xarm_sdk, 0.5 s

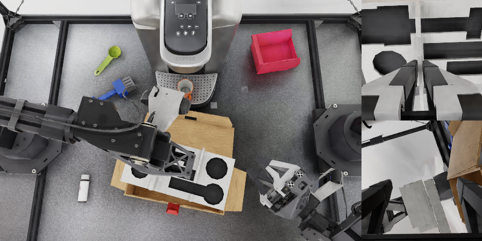R -94 -154 178, 71 69 -16, -27 5 -96, 67. L -88 64 214, 1 0 -100, -26 -97 0, 4. Camera -165 1 815, 27 2 -96, 1 -100 -2
right.set_servo_cartesian([-93.7, -154.5, 178.1, -99.7, 12.9, -47.9])
right.set_gripper_position(796)
left.set_servo_cartesian([-87.7, 63.7, 213.8, 180.0, -0.5, -15.0])
left.set_gripper_position(49)

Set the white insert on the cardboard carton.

right.set_servo_cartesian([-28.8, -176.1, 166.2, -112.2, 29.3, -57.6])
right.set_gripper_position(808)
left.set_servo_cartesian([-83.2, 76.9, 194.5, 181.1, -1.4, -35.2])
left.set_gripper_position(0)
